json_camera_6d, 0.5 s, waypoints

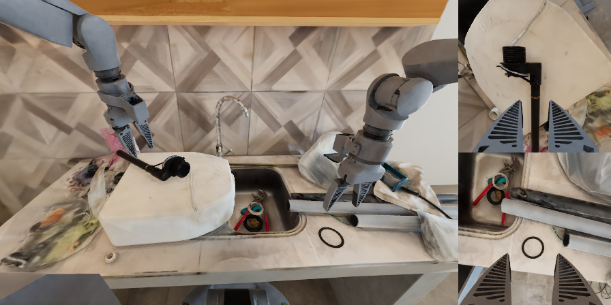R 342 159 563, 0 84 54, 98 -9 15, 88. L -295 -11 626, 1 74 67, -58 55 -60, 52. Base. Camera 560, 0 -86 -50
{"right": {"position": [0.342, 0.159, 0.563], "rotation": [-0.178, -0.531, 0.829, 0.984, -0.093, 0.152], "gripper": 0.088}, "left": {"position": [-0.295, -0.011, 0.626], "rotation": [0.817, 0.377, -0.437, -0.577, 0.553, -0.601], "gripper": 0.052}, "base": [0.000, 0.000, 0.000]}

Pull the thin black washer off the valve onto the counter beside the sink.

{"done": true}
